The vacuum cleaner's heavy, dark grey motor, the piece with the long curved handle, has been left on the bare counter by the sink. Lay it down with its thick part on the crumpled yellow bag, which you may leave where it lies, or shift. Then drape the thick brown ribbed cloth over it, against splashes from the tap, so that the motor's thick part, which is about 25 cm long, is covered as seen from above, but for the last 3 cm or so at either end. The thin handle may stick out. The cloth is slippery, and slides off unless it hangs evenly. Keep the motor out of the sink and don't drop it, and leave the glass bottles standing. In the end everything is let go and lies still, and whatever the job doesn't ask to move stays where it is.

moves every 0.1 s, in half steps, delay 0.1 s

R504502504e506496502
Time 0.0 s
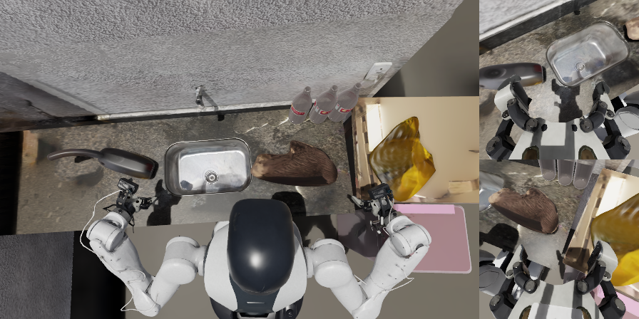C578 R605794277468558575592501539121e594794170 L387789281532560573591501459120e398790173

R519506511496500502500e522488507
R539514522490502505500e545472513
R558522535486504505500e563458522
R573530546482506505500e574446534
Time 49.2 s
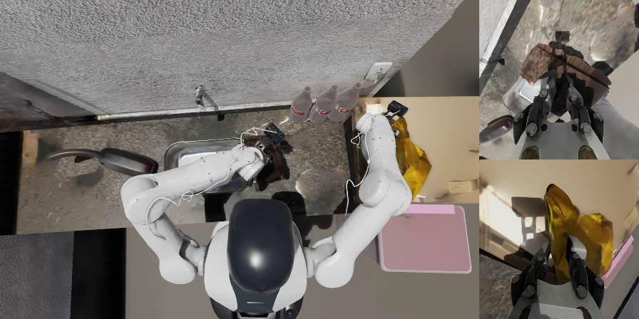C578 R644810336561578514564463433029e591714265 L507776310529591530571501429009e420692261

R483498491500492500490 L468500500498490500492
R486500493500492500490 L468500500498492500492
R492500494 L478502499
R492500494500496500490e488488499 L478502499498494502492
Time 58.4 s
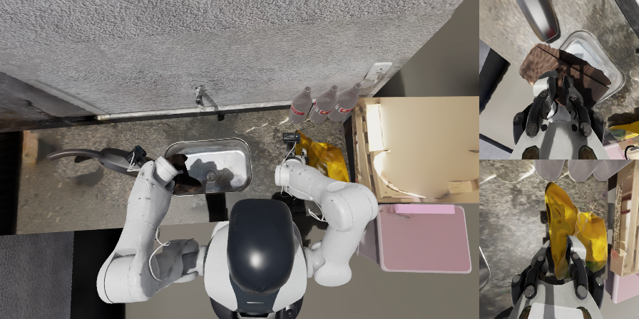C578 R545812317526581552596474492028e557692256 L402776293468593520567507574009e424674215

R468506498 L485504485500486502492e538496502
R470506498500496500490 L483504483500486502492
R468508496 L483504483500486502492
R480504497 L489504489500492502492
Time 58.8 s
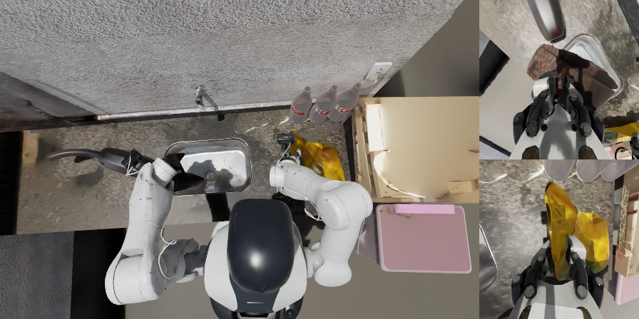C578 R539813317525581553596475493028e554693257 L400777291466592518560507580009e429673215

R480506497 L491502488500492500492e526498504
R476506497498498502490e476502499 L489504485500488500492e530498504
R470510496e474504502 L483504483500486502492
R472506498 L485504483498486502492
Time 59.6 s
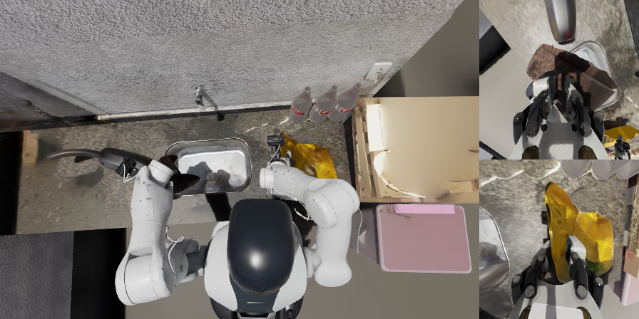C578 R530815316523582553597476495028e547695258 L395777287462592513546506588009e435673215

R474508498 L485504485500488502492
R470508496500496500490 L485504483500486502492
R470508496 L485504483500486502492
R470508496e497514514 L485504483500486502492
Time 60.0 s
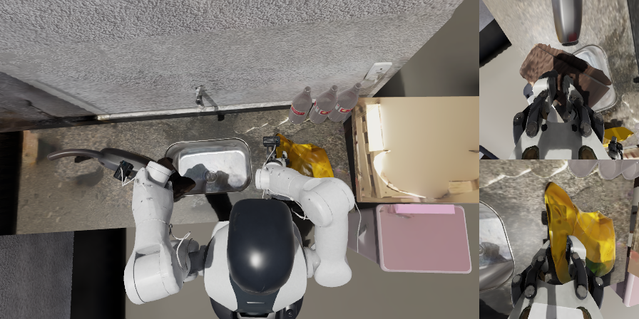C578 R525817315522582553597476496028e545697259 L393777285460591512539505592009e439673217

R468510498500498502490e497514516 L485504483498486502492
R478508497 L491504486498492500492e521502511
R480506497 L489504489500490500492e525502511
R476506495 L487502487500488502492
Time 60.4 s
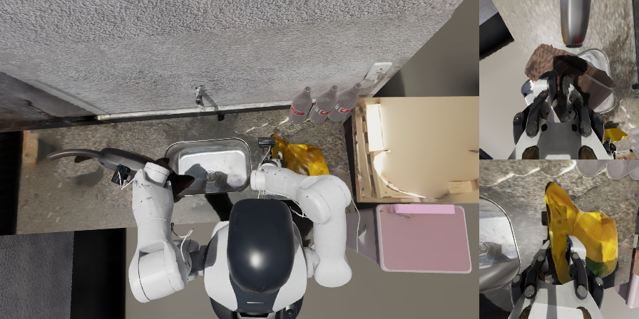C578 R520818315521582554597477497028e543699261 L391778282459591509532505595009e442673218

R470508496 L485504483500486502492
R470510496500498502490 L485504483500486502492
R468510496e495514512 L485504481500486502492
R468510496498498502490e497516514 L485504483500486500492
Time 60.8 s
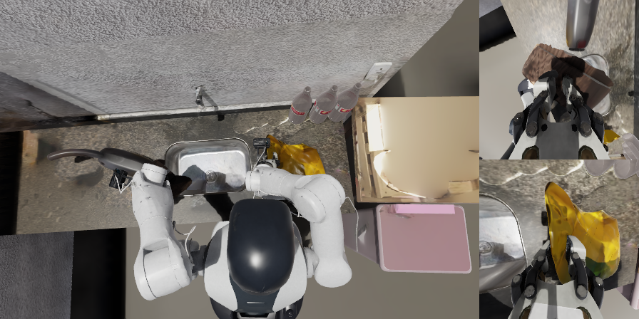C578 R515819315521581554597477497028e541700262 L388778280458590506524504597009e444673219

R478506497 L489504487498490500492
R482506497 L489502487498490502492
R476508495500498500490 L487502487500488502492
R470510496 L485502485502486502492
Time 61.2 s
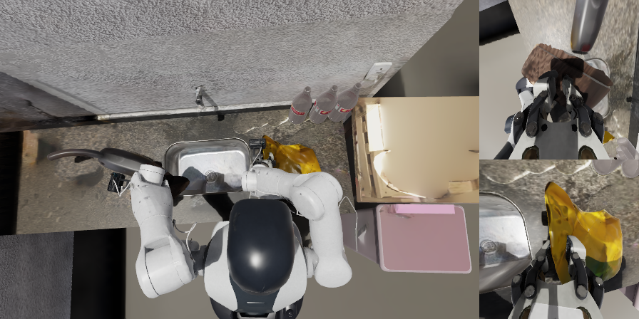C578 R510821315519582554598478498028e539703264 L386779278457590503516504599009e445674221

R470510496 L487504483500486500492
R474510498500498500490 L487504483500488500492
R476510495e499516512 L487502487500488502493
R480508497e503516514 L489502489500490502493
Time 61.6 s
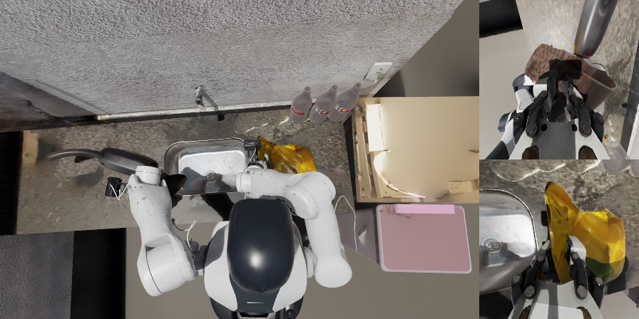C578 R505822314519582555597478499028e536705265 L384779276456590501508503600009e446674222

R480510495498498502490 L491502488498492500493
R482508497 L491502488500492500493
R482510495 L491502490500492500493
R482510495 L491502490500492502493
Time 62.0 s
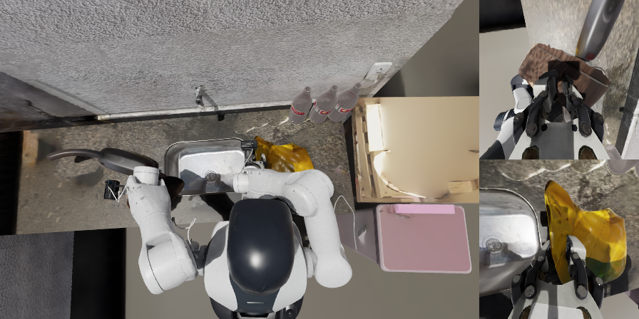C578 R502824314518582555598478500028e535708266 L382779274456590498502503600009e446674223

R484508495 L493502490500492502493
R484510495 L493502490500494500493
R486510493 L495502490
R485510491e505512510 L496502492498494500493
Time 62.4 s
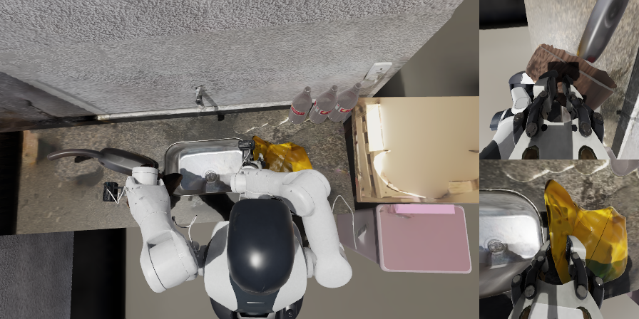C578 R500824315519581555597478500028e534709267 L381779273455589497498502600009e447674224

R485512491e505512512 L496504492498494500493
R485514489 L494502492
R485514489496498504490 L496500494500496500493
R483514489496496504490 L496502494500494500493
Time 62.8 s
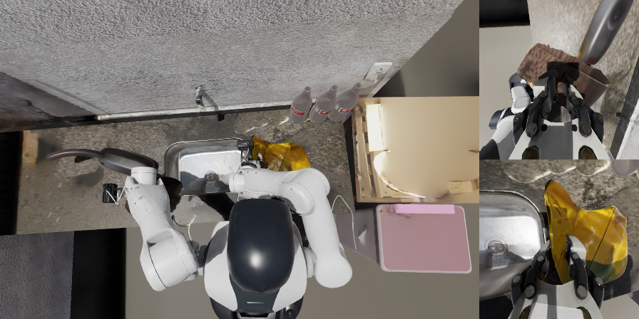C578 R499824315519581556597477500028e533710268 L380779272455589496495503600009e447674225

R483516487496498502490 L496502494
R481516485494498502490 L494500492500496502493
R481516485494498504490 L494500492500494502493
R481518483494498504490 L496502492e492498500
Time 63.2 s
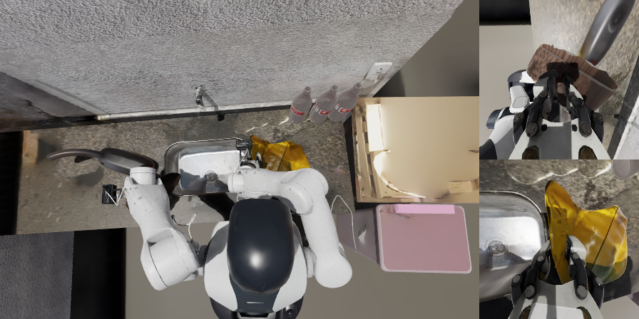C578 R498825316519580557597477500028e533711268 L380779271455589495492502600009e447674225

R481518483494498504490 L496502492500496500493e490498499
R483518483494498504490 L500502496
R487518481494498504490
R487516481494498502490 L500502496
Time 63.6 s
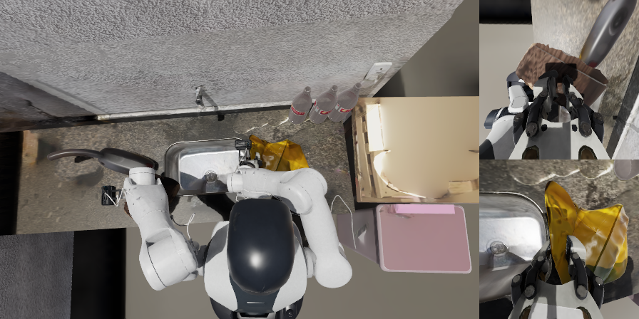C578 R497825316519580557597477500028e532712268 L379780271455589494491502600009e446674225

R487516481494498502490 L500502496
R489516481494500504490
R491516481492500504490
R491516481492500502490
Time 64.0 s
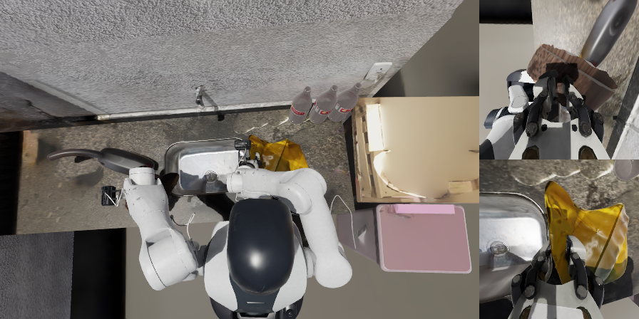C578 R496825316519580557597477500028e532712268 L379780271455589494490502600009e446674225

R491516481492500502490
R491516481494498502490
R491516479494498504490
R491516479494498504490
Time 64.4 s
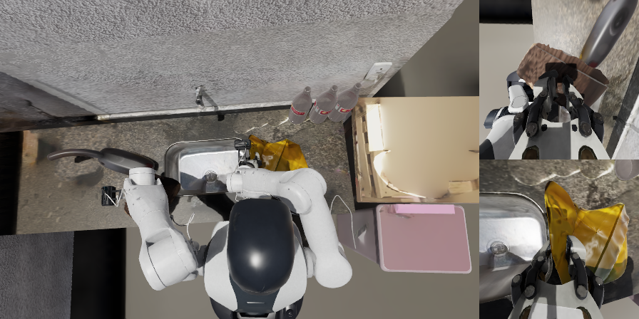C578 R496825316519580557597477501028e532712268 L379780270455589494490502600009e446674225

R491516481492500502490
R491516481492500502490
R491516481492500502490
R493516478494498502490
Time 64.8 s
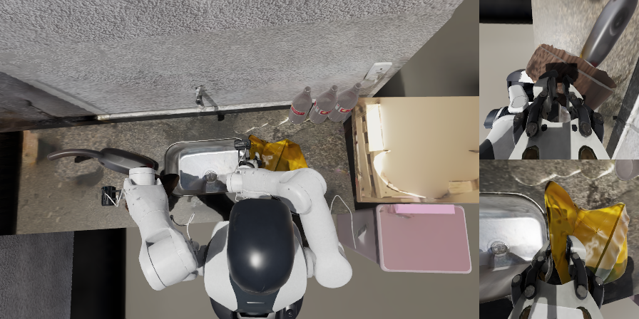C578 R496825317519580557597477500028e532712268 L379780270455589494490502600009e446674225

R493516478494498502490
R493516478494500502490
R493516480492500502490
R493516480492500502490e504508508
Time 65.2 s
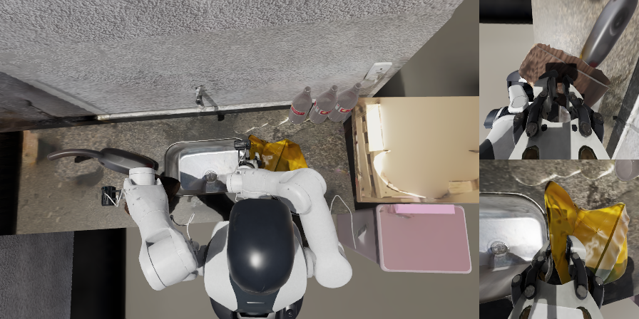C578 R496825316519580557597477501028e532712268 L379780270455589494490502600009e446674225

R493516480492500502490
R493516478492500502490
R493514478494500504490
R493514480494500504490
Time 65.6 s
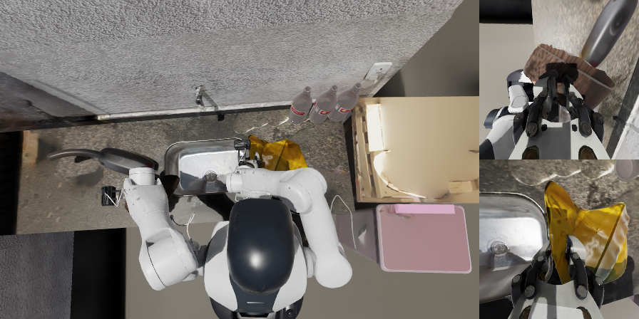C578 R496825317519580557597477500028e532712269 L379780270455589494490502600009e446674225

R493516480492498502490
R493516480492498502490
R493516480492500502490
R495514480492500502490
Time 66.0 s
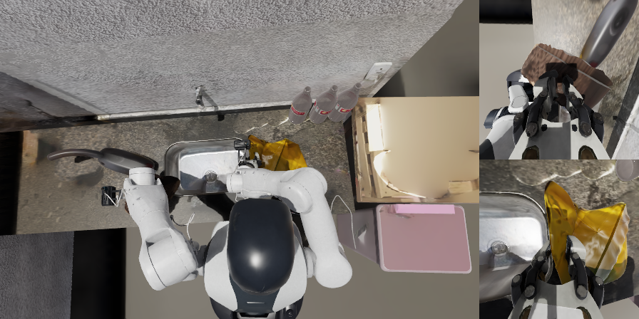C578 R496825316518580557597477501028e533712269 L379780270455589494490502600009e446674225

R495514480494500502490
R495516480494500502490
R493516480494500502490
R493514480492500502490
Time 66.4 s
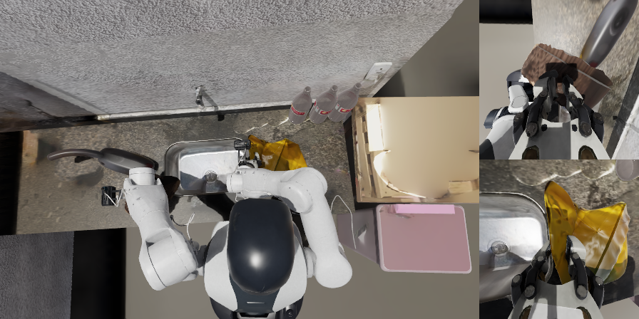C578 R496825316518580557597477501028e533712269 L379780270455589494490502600009e446674225

R495514480492500502490
R495516480492500502490
R495516480494500502490
R495514480494500502490
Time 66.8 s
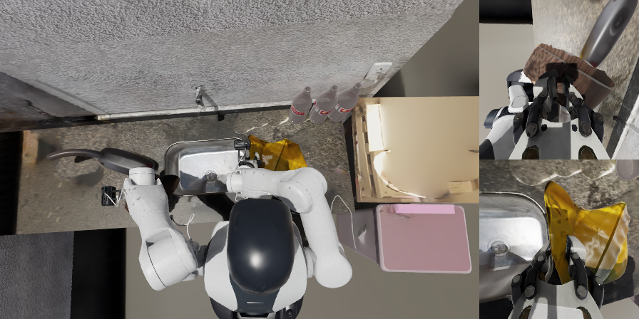C578 R496825316518580557597477501028e533712269 L379780270455589494490502600009e446674225

R495514480494500502490
R495516480492500502490
R495516480492500502490
R495514480492500502490
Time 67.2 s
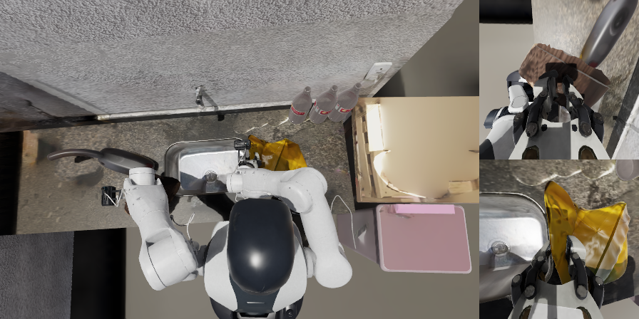C578 R496825316518580557597477501028e533712269 L379780270455589494490502600009e446674225

R495514480494500502490
R495516480494500502490
R495516480494500502490
R495514480492500502490
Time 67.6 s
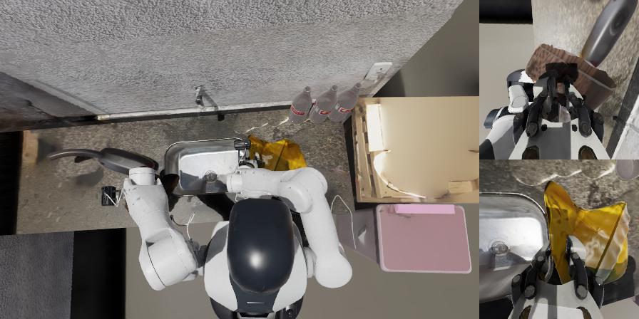C578 R496825316518580557597478501028e533712269 L379780270455589494490502600009e446674225

R495514480492500502490
R495516480492500502490
R495516480494500502490
R495514480494500502490
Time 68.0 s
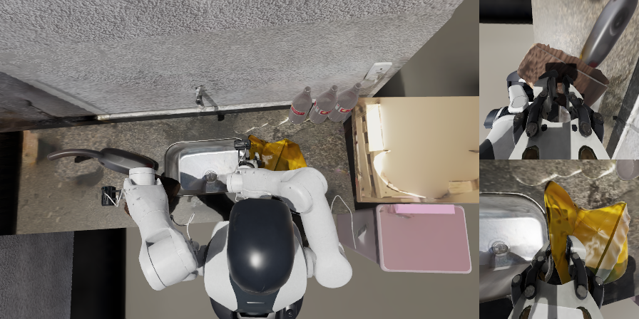C578 R496825316518580557597478501028e533712269 L379780270455589494490502600009e446674225

R495514480492500500490
R495516480492498500490
R495516480494498502490
R495514480494500502490
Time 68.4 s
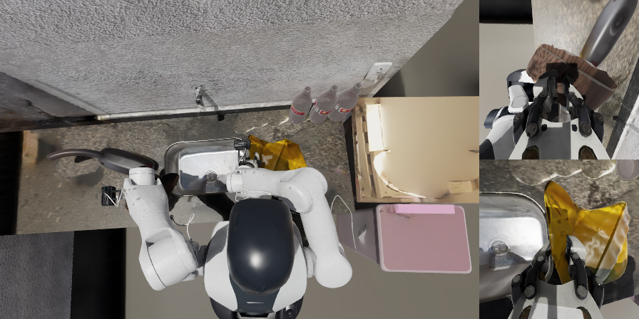C578 R496825316518580557597478501028e533712269 L379780270455589494490502600009e446674225

R495514480494500502490
R495514480492500502490
R495514480492500502490
R495514480494500502490
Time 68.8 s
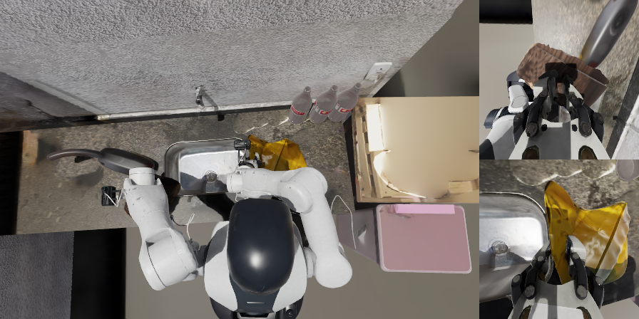C578 R495825316518580557597478501028e533712269 L379780270455589494490502600009e446674225

R495514480494500502490
R495514480494500500490
R495514480492500500490
R495514480492500502490
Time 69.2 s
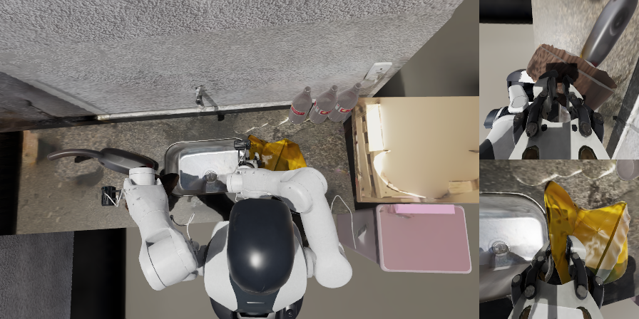C578 R495825316518580557597478501028e533712269 L379780270455589494490502600009e446674225

R495514480494500502490
R495514480494500502490
R495514480494500502490
R495514480494500502490 L496504504500498498493e494500508
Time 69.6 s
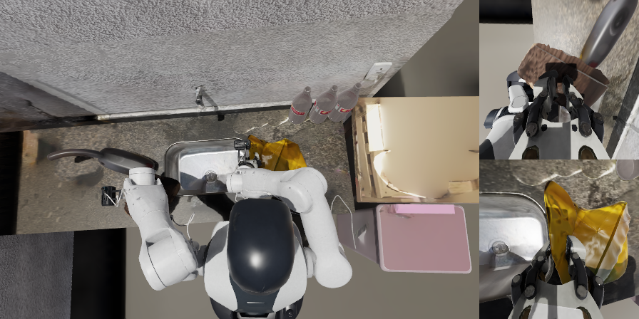C578 R495825316518580557598478501028e533712269 L379780270455589494490502600009e446674226

R495514480492500500490 L487516517502494494493e480504533
R495514480492500500490 L472534532503490490493e464510564
R495514480494498502490 L450554541503484486493e445520591
R497514480494498502490 L426570538503478488493e432536612
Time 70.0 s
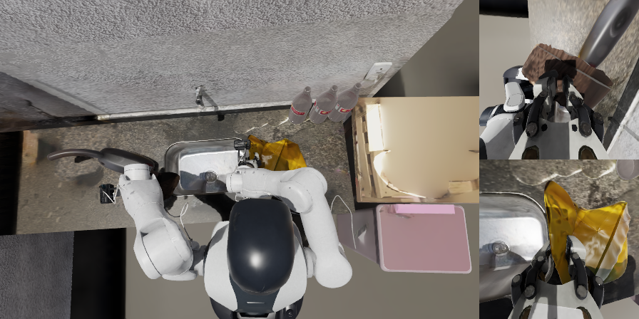C578 R495825316518580557597478501028e533712269 L375785275460592493485501599009e441676234

R497514480494500502490 L399582528504474492493e423556621
R497514480494500500490 L376590507500474496493e419574619
R497514480492500500490 L357590482496474502493e416590609
R497514480492500500490 L347582461494476508493e419598593
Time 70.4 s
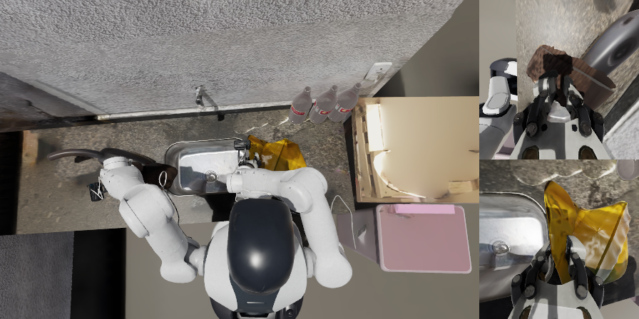C578 R495825316518580557598478501028e533712269 L355801279467594489468500595009e426687256

R497514480494500502490 L352570443493480512493e428598572
R497514480494500502490 L366552438493484514493e439590554
R497514480494500500490 L397532444493490514493e454572535
R497514480492500500490 L434516464495496510493e473544518
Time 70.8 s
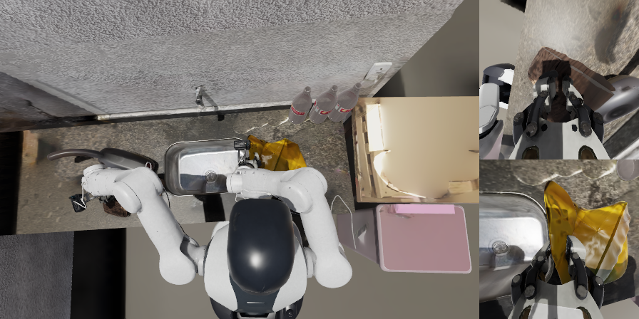C578 R495825316518580557598478501028e533712269 L328814269462591481455500590009e412704269

R497514482492500502490 L473506488e488518507
R497514482494500502490 L494502500
R497514480494500502490
R497514480494500500490
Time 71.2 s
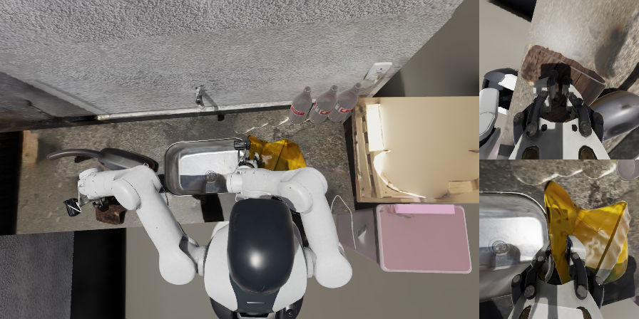C578 R495825316517580557598478501028e533712269 L322815265460589479454500589009e409709271

R497514482494500500490
R497514482492500500490
R497514480492500502490
R497514480494500502490
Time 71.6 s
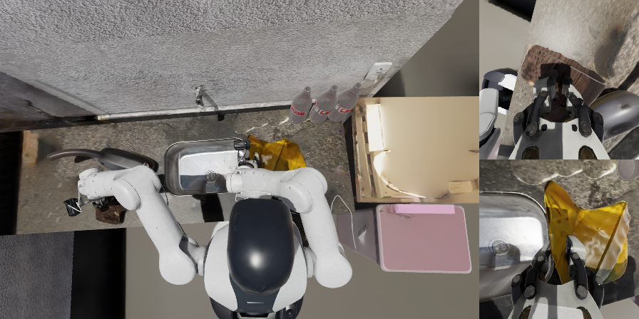C578 R495825316518580557597478501028e533712269 L322815266460589479454500589009e409709271

R497514482494500500490
R497514482494500500490
R497514482494500500490
R497514482494500502540 L490506503
R497514482494500502540 L480514503
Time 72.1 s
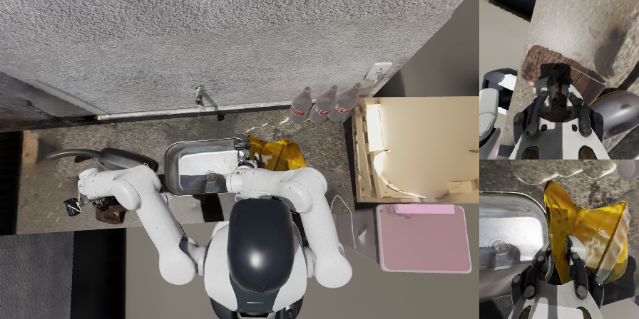C578 R495825316517580557598478501030e533712269 L322815266459589479454500589009e409709271

R499514482494500500540 L474518502
R500504494498500498523 L476518501e463508486
R498490492498500500509 L480516501e465502482
R495478490 L484514505
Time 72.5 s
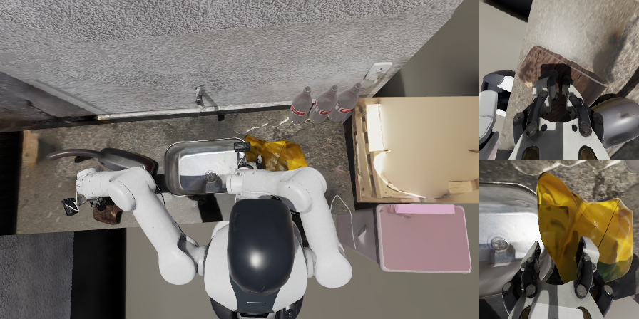C578 R495827313517582554598478502073e532713269 L317819266459589479455500589009e404712270

R497472490 L484510505
R497472490 L484510501
R497474490 L486510501
R498476492 L488510501e477504487
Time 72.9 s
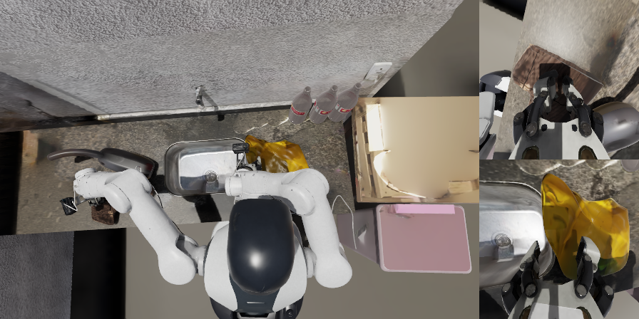C578 R494823311517582554598479502074e533710267 L314821267459589480455500589009e400714269

R500480492 L490510501e477500483
R500482492e493482482 L496510502
R500482494e491482481 L498510502
R500482496 L498510500
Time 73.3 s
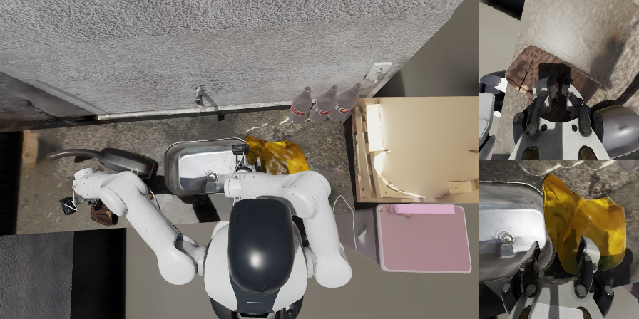C578 R493819309517583554598479502074e534706265 L313823267459589479455500589009e397714267

R500486496 L500510498
R498488494 L500508500
R500488496 L500508500e487498489
R500488496 L498508500e485498487
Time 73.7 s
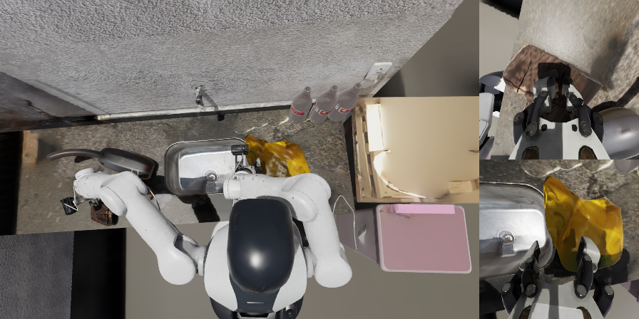C578 R493817308517582554598479502074e533704263 L312824267459589479455500589009e397715267

R500490498e493488486 L500506500
R500490498e491488484 L500504500
R502490500 L500506500
R502490498 L500506500
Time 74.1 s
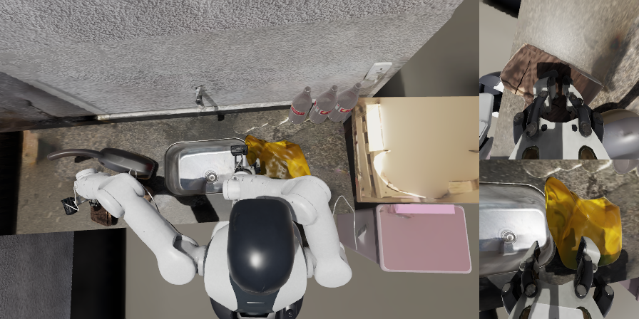C578 R493815307517583554598479502074e533702261 L312825267459589479455500589009e395715266

R500492496 L500506500
R500490496 L500506500
R500490496 L500508500e487500491
R500490496 L500508500e485500489
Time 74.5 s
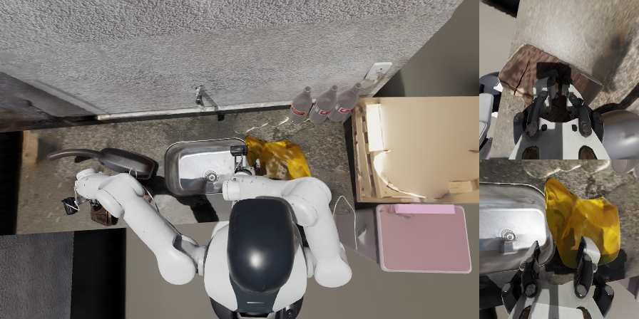C578 R492813306517582554598479502074e533701260 L312826267459589479455500589009e394716266

R500490496 L500508500
R500492498 L502506500
R500494500e493492488
Re493494490
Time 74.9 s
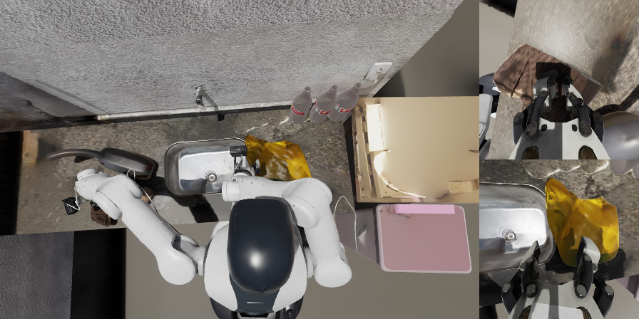C578 R492812306517583554598479502074e533700259 L312827267459589480455500589009e393716264

R504496504
R504500502
hold
hold
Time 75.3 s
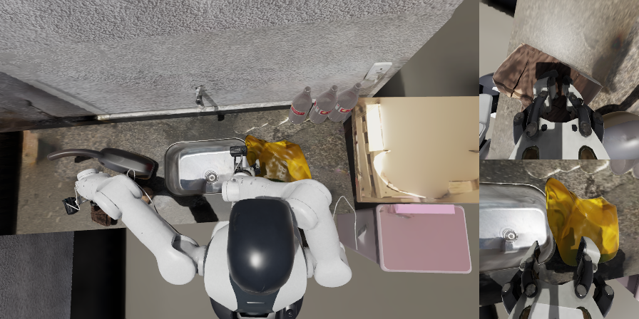C578 R492812306517582554598479502074e532700258 L312828267459589480455500589009e393716264

hold
hold
R504488500 L500500500500500498540
R508476500 L500500500500500498540
R510470501 L498500500500500500540
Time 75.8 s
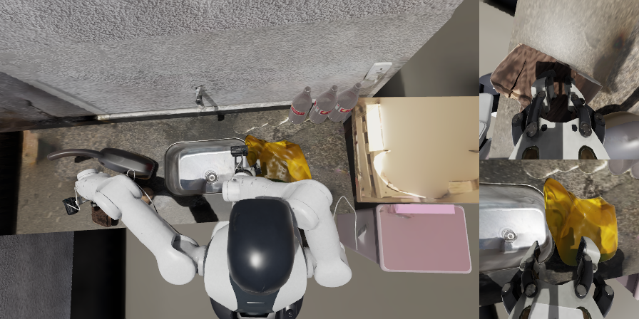C578 R493811306517582554598478502074e533699257 L312828267460589479455500589026e393716264

R508470502 L498500500500500500535
R508470500e504476472 L500500500500500500522
R508470500e500474466 L500500502500500500511
R512468503
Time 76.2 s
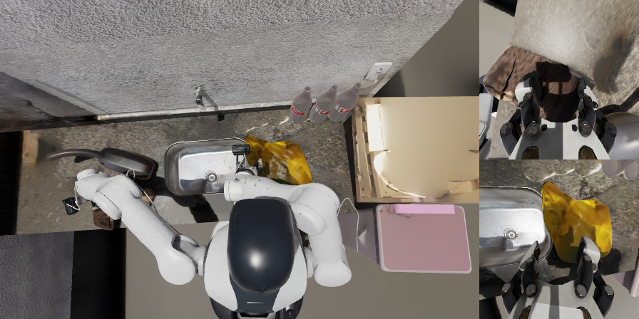C578 R495805305517583553598479502074e536695254 L312828267460589479455500589069e393716264

R510476503
R536458500502498502500 L500476500
R564438496502496504500e563450442 L500452502e509466487
R558452499500496504500e544454437 L496456504e507468488
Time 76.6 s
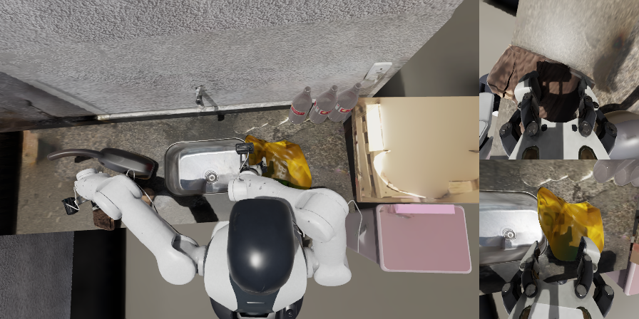C578 R500798305515583554598480503074e541690250 L312825267460589479455501589070e393715264

R542472504 L498474508502502502500
R532488500502498500500 L500484506
R528492498 L498482506
R530492498500498502500e508484465 L498482506502502502500
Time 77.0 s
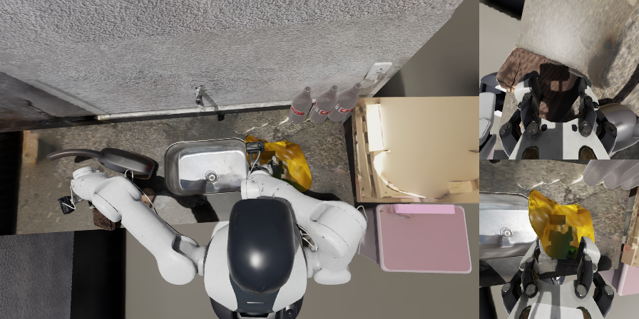C578 R509793305514582555598481505074e548684241 L312820268460589480455500589070e394711263

R528490498500496504500e506484462 L498482506
R534488502 L498484508500504502500
R526492500 L498486506
R524494499500498502500 L498488506
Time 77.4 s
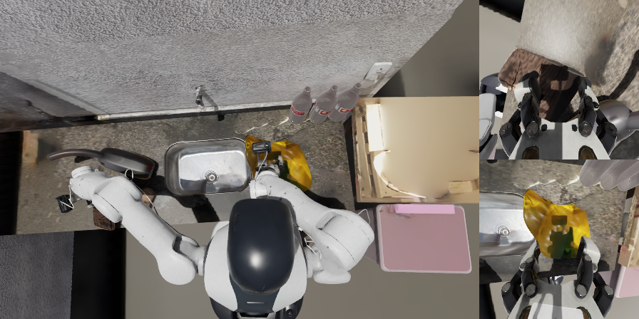C578 R514792305511583555598482507074e551682236 L312817269458589481457499590070e396709262

R526492498 L498488508502502502500
R530492498500498502500e519492477 L497486512502504502500
R528492498e519492477 L497484512502506502500
R532490500500498500500 L497484512
